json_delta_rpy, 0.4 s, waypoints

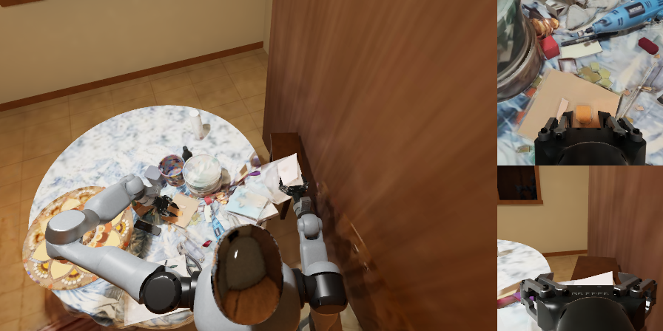R 548 -226 166, 96 12 -24, 12 -99 0, 102. L 418 338 41, -2 -47 -88, -100 4 1, 41. Camera -99 4 1314, 52 -2 -85, -3 -100 1

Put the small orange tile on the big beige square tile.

{"left": {"position": {"x": 3.3, "y": 17.8, "z": 52.7}, "rotation": {"roll": -0.2, "pitch": -0.5, "yaw": 0.2}}}
